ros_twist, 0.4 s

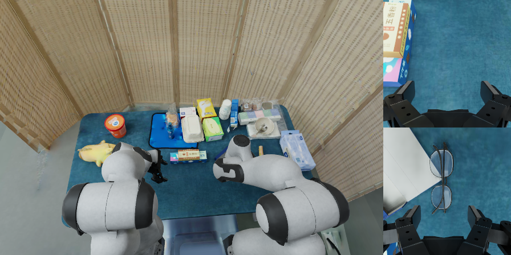R 371 -170 98, -1 0 -100, -98 -18 1, 62. L 347 165 108, 3 -58 -81, -99 -11 4, 85. Camera -84 47 1225, 54 -1 -84, 3 -100 3

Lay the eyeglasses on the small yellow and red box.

right_twist: {linear: {x: 0.000, y: 0.000, z: -0.015}, angular: {x: 0.00, y: 0.00, z: 0.00}}
right_gripper: {position: 0.062}
left_twist: {linear: {x: -0.025, y: 0.024, z: 0.001}, angular: {x: -0.15, y: -0.01, z: 0.00}}
left_gripper: {position: 0.085}
